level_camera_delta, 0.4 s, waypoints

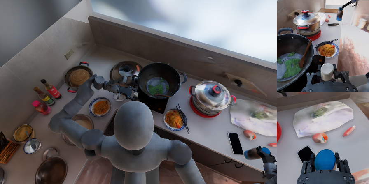R 785 945 140, 50 56 66, 80 0 -61, 52. L -6 850 480, 92 37 -13, -13 -1 -99, 30. Camera 1145, 1 86 51, 100 -1 0

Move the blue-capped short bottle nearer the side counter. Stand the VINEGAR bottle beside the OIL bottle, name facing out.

R384475572500459499459 L427437544501446500470
